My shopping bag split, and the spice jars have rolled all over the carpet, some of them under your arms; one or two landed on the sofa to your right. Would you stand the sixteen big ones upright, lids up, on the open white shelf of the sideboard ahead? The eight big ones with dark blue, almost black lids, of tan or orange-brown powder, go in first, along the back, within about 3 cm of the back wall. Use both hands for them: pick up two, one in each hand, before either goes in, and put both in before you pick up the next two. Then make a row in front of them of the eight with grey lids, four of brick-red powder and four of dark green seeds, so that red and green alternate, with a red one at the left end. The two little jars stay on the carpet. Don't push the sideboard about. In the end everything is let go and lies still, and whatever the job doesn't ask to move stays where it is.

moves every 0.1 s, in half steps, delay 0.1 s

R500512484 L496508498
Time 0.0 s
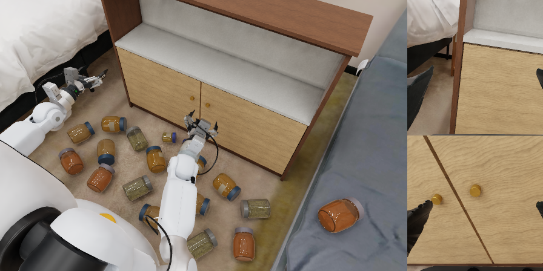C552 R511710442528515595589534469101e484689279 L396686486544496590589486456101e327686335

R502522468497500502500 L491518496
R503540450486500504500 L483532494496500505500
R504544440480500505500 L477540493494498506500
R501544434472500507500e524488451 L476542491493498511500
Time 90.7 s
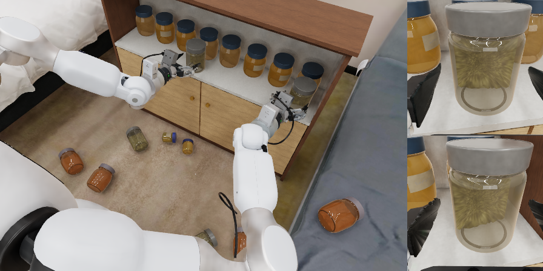C552 R588667425567513573574499433089e533645280 L492669478561514578579500438089e368615418

R463512445497500502500 L453510449495502503500e446506499
R466520446495500503500 L451522453490500506500
R474536453490498503512 L451532461487500510512
R482548457486498504512 L456542468486502511512
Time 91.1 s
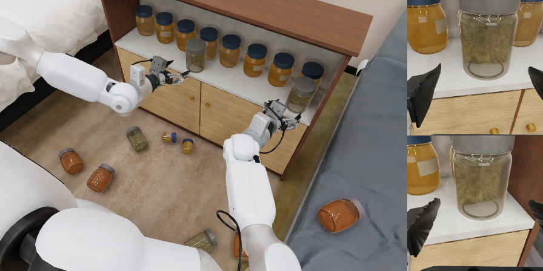C552 R581670415566517573575498434091e534643272 L482673468561521577578500438091e358614418

R490556459482498506509 L452546475482502513510
R490558464479498508500 L452548475479502515500
R493556465478498506500 L453542477479502515500e451498492
R491552466478498506500 L453542477479502515500e453500491
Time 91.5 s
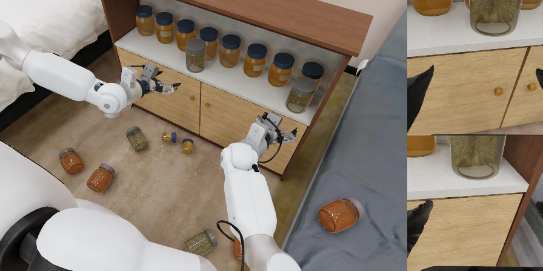C552 R578682409564530571576492435101e535641267 L473684463559538572577500437100e350613417

R490556464476498507500 L453542477476502514500
R490552464476496507500 L455542476476502514500
R492552463477496509500 L456538477478500513500
R492550463479496508500e499496482 L455538476478498513500
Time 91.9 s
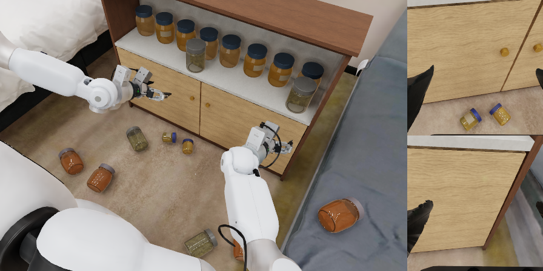C552 R576694402559546566578486439101e535639264 L463694458554557562577497436100e342612415

R492548463478496506500e498498485 L454538474477498512500
R489552462477494509500 L455538476477498512500e469504491
R488552461477494509500 L455540476475496513500e473506490
R492548458479496508500 L456542473475496513500
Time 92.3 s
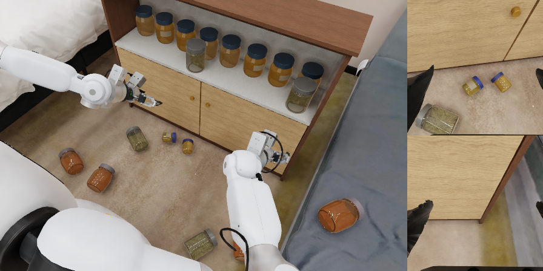C552 R573705395554559560582481445101e535638261 L453703452546572551579494438100e337611414

R489546462479494508500 L454540474477498512500
R489546462477494509500 L453542477478496513500
R493544460478494511500 L453540479476496514500
R491542461480494510500 L453540477476496514500
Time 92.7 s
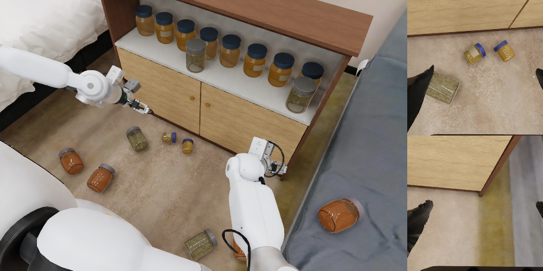C552 R570715387546572552586479453101e535636260 L444713445538585537580490441100e334611412

R493544457479494508500 L453540479478494513500
R490546459480492510500e508476502 L452542475479496515500e493512497
R492542458480492510500e510472506 L450542474477496516500e496512498
R496536458479494508500 L451542473476494514500
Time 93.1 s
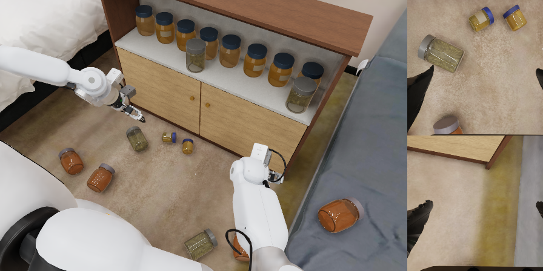C552 R566726378537583542590479462101e536634260 L434721438527594522583489445100e333612412

R495534461482494509500 L453542477479494515500
R490540459483492510500 L451544473478496518500
R490540455481492511500e511468514 L452544470478496518500
R491540454480492510500e518450526 L454544474477496516500
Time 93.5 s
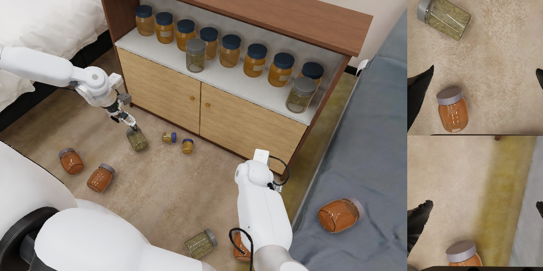C552 R562736369527591532594483470101e538630262 L425729432515599507586491450100e335613413

R498528462482490509500 L452544470477496516500
R500522469485492509500 L451544473478494518500
R497526467485492509500 L450544471479494519500e529502510
R493528465483490510500 L450544471479496519500e532502511
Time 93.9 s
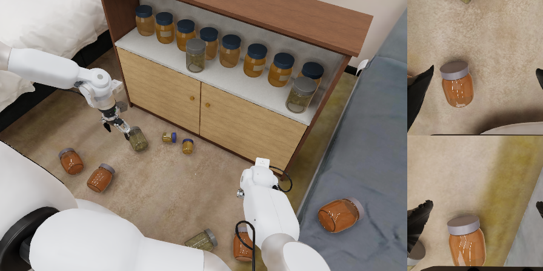C552 R559745360517596521597487478101e540622268 L415738425503599490589493454100e338615414

R492528463483490510500e509458550 L450542471481496518500
R496526465483490510500 L451542473484494516500
R492526467485490509500 L451542469487496513500
R491530466486490508500 L450542467490496511500
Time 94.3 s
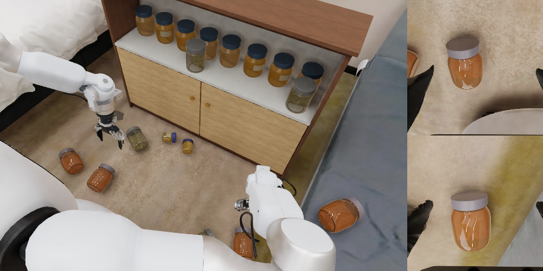C552 R555752351507599509599494486101e542616276 L405746419493597478590497457100e342617415

R486532462488492507500 L451542464492494507500
R489528462490494506500e500488531 L452542466496494505500
R493518476493496504500e501482532 L466526478
R500508488 L476524479
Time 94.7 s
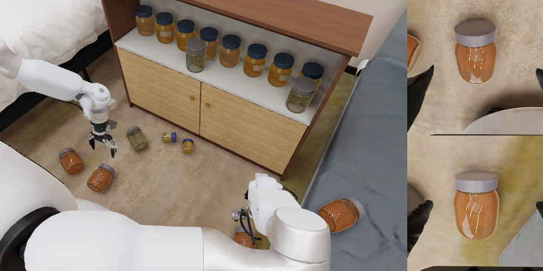C552 R552759342501600501600499491101e542615281 L397754413490596475592499460100e340621414

R498504497500498500500 L481528483500498500500
R496506493e499484522 L481524483
R497508490e499480529 L488518488
R500504493498498501500 L494518494e511502503
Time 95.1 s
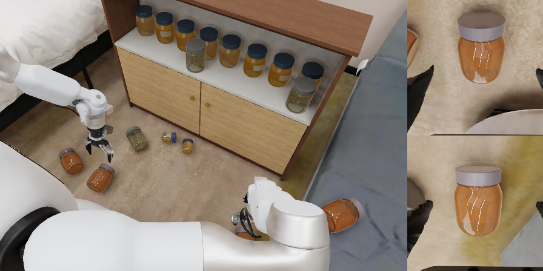C552 R552760340501600501600499491101e542613284 L394758411490596475592499461100e339622413

R497504495 L494520494e514502503
R498508492 L493518497
R499506491e498484527 L497510499
R497506488e496480533 L499510498
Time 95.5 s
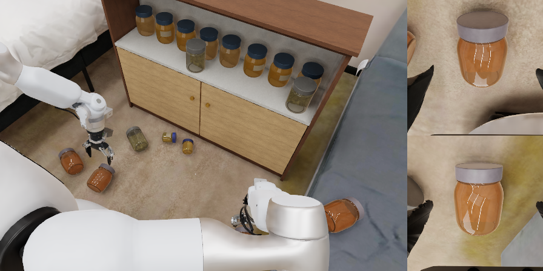C552 R551762339500600501600501491101e542611286 L393761410490596474592499461100e341623413

R501502495 L499514498
R497500502 L499514498501498502500
R494504494 L498512497
R495506491e495490524 L498514497
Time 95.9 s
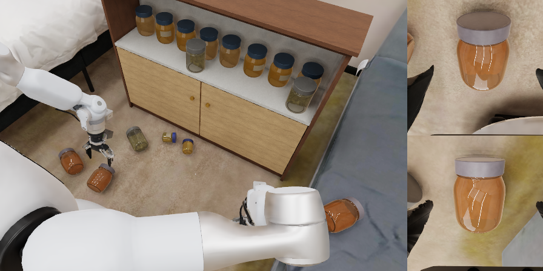C552 R550762338500600501600500492101e541609290 L393763410489596475592500462100e341624413

R497506490e495486531 L498512497
L497506499
R501496509
R499498505
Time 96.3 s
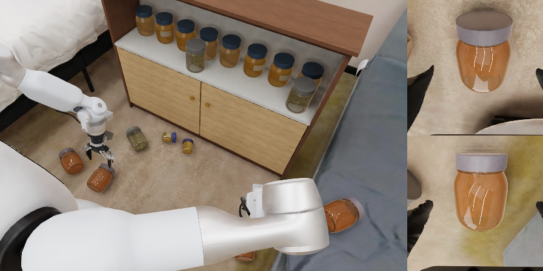C552 R550763336500600500600500492101e541608293 L393765409489596475592500462100e342625413

hold
hold
R500514496 L499514494
R498530489 L496526486
R496542481 L491536477
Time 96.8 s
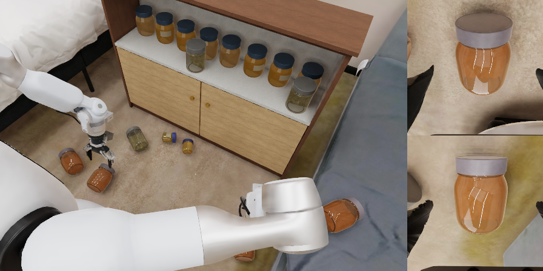C552 R550765336501600501600499492101e541609294 L393767408490596475592500462100e343627413

R494546478e494528525 L490540476498498501500
R494542482e492526526 L491536477
R496538481 L491532482
R496536486 L494528485
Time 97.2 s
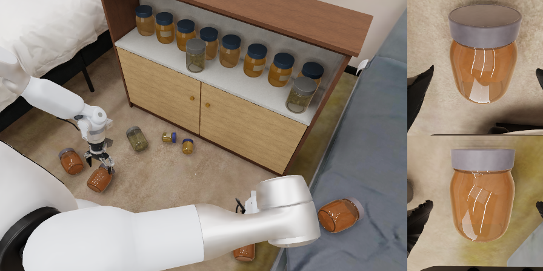C552 R550773334501600501600500492101e540614297 L392774404490596474593500463100e344631412

R496536486 L494528485
R496536489 L494530485
R496536489 L491530485
R496536489 L492530486
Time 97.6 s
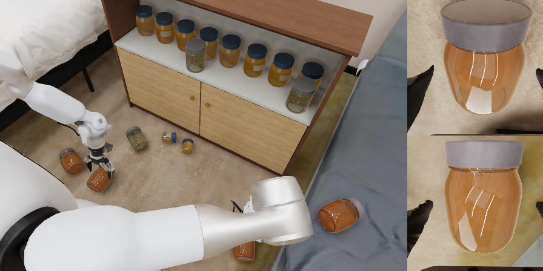C552 R550779332500600501600500492101e539619299 L391780402490596474593500463100e345635412

R497536488 L492530486
R496532493 L495526491
R496528498 L497522495
R495516496498500501465 L498512497500500500466
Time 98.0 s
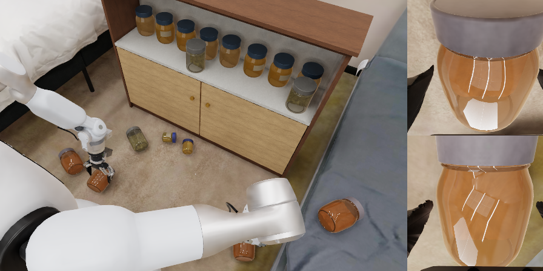C552 R549785331500600501600500492101e537623301 L390785400490596474593500463100e347637411

R497506490498500501465 L496506493500500500466
R499500491498500501473 L497498495500500500473
R499496494500500500481 L498494497500500500481
R500486496500500500481 L499482498500500500481e500482507
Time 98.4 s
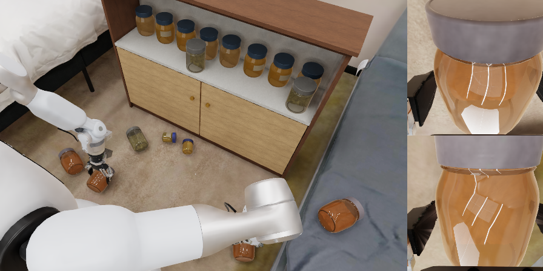C552 R549786331500600500600500492086e537623301 L389785399490596474593500463086e347637411

R503476498500500500481 L502472503500500500481e498476508
R507452500 L505450509
R505434501 L505432509
R505428509 L508426509501500497490
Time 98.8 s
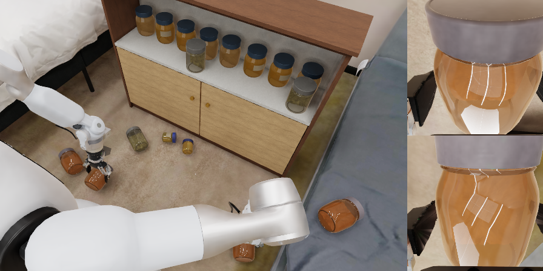C552 R548778329500600500600500492086e539618298 L389777400489596474593501463086e344632412

R506428515505502497490 L512430512502500496490
R506432518507502496490e511450456 L512436516507500496490
R501436518506502499490 L514438520509500495490
R499440526511502498490 L515440521509500495490
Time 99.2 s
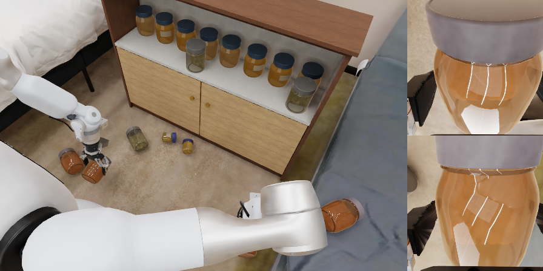C552 R548765331501600502600499491086e541608291 L390765402490597478593501462086e338624412

R501438532511502496490 L516442527510498494490e464474491
R499440533511504496490 L518444531513498495490e463478489
R496440540514504496490 L519446535515500494490
R495450535514502496490 L520454530512500493490
